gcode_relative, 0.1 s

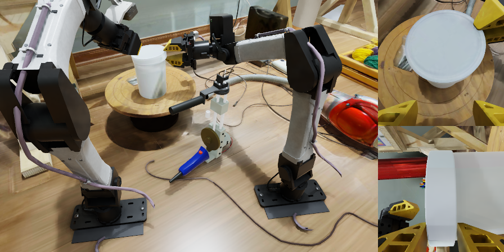R 374 63 292, 12 99 -10, -4 -10 -99, 24. L 312 177 342, 57 -41 -71, -58 -82 1, 46. Camera -339 86 615, 74 -10 -67, -13 -99 0

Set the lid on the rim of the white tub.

T1 G91 G1 X-0.1 Y-0.5 Z0.1 A0.0 B0.0 C0.0 S19.3
T2 G91 G1 X0.0 Y0.0 Z0.0 A0.0 B0.0 C0.0 S46.8
